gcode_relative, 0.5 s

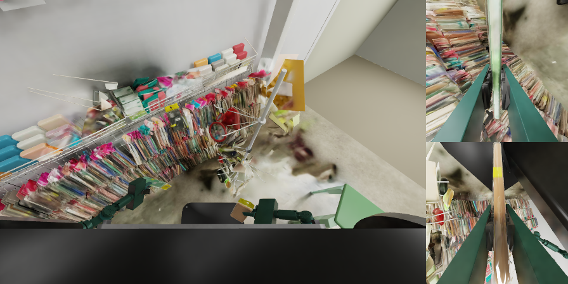R 140 -187 688, 11 74 -67, -83 43 34, 11. L 307 412 640, 60 -18 -78, -75 19 -63, 11. Base. Camera 60 -1 1590, 51 0 -86, 0 -100 0

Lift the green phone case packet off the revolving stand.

T1 G91 G1 X0.0 Y0.0 Z0.0 A0.0 B0.0 C0.0 S0.3
T2 G91 G1 X0.0 Y0.0 Z0.0 A0.0 B0.0 C0.0 S0.0
M100 (base) 1.2 24.9 2.0
